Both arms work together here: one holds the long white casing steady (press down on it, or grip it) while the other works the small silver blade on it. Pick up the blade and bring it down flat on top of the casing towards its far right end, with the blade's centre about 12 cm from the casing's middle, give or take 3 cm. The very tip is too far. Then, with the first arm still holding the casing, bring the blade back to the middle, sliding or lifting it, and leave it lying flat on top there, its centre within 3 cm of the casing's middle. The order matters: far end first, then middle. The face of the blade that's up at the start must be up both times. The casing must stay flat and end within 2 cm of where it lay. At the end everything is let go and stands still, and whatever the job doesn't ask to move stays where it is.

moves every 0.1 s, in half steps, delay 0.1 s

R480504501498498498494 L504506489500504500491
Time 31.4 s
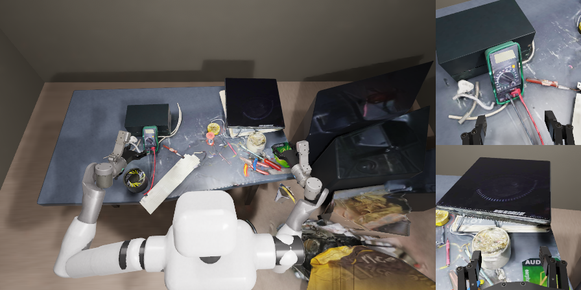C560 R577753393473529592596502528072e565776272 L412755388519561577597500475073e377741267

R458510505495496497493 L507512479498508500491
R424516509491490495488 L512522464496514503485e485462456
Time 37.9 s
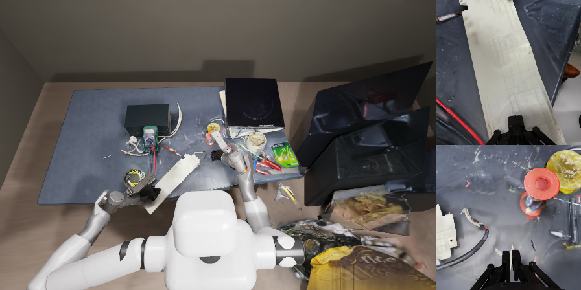C560 R498793402458572555579500561004e552773297 L435797353555570546564501423000e373724251

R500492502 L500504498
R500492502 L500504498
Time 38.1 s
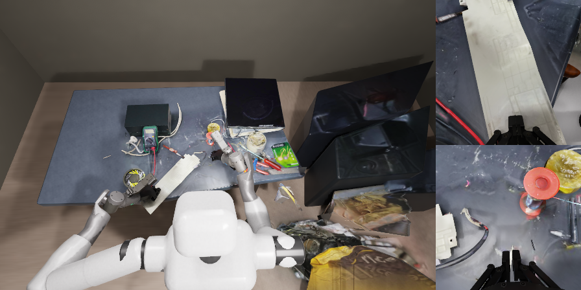C560 R498793402458572555579501561004e552773297 L435797353555570546564501423000e373724251

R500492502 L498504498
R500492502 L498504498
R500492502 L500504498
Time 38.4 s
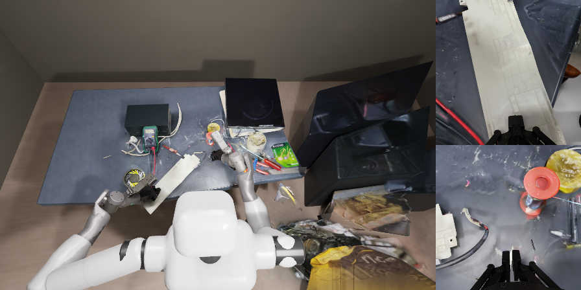C560 R498793402458572555579501561004e552773297 L435797353555570546564501423000e373724251

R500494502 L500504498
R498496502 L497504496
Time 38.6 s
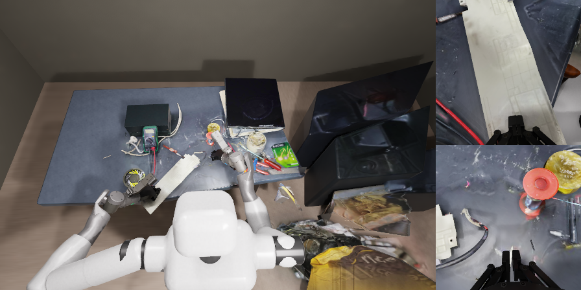C560 R498792402457572555579500561004e552773297 L435797353555570546564501423000e373724251

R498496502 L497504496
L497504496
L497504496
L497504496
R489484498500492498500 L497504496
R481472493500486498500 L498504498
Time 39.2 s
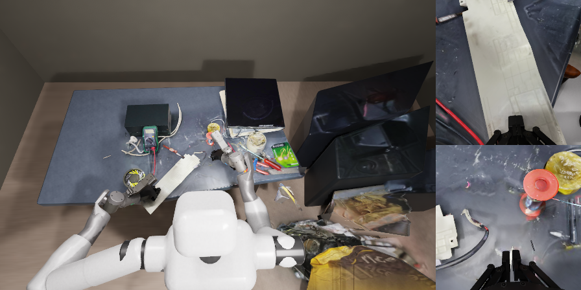C560 R498792401457572554579500562004e552773297 L435797353555570546564501423000e373724251

R458462489500478500500 L500504498
R444460483500472498500 L500504498
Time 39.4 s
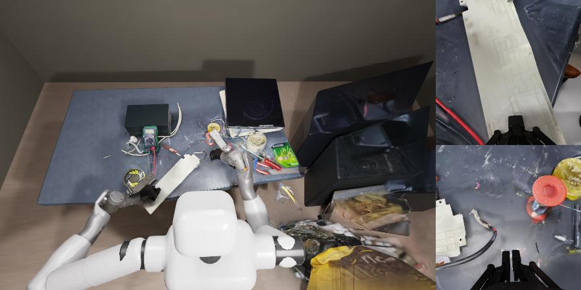C560 R495789400454572551575500567004e551772300 L435797353555570546564501423000e373724251

R430468479499466496500 L498504498
R423478478499466496500 L498504498
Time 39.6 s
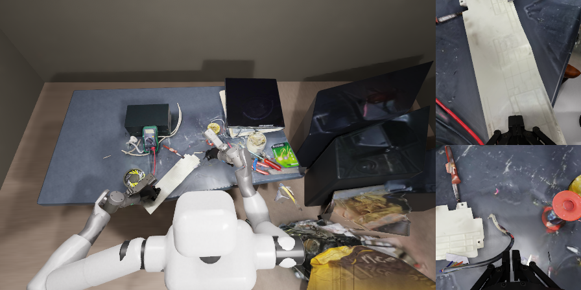C560 R489785398449573546567501574004e552770304 L435797353555570546564501423000e373724251

R421492475499466496500 L500504498
R421500475499466496500 L500504498
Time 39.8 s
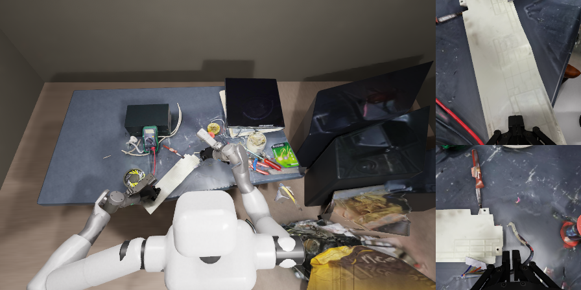C560 R481783396445574539558500582004e552768308 L435797353555570546564501423000e373724251

R420516473499464496500e503474542 L500504498
R423526474499464496500e503472542 L498504498
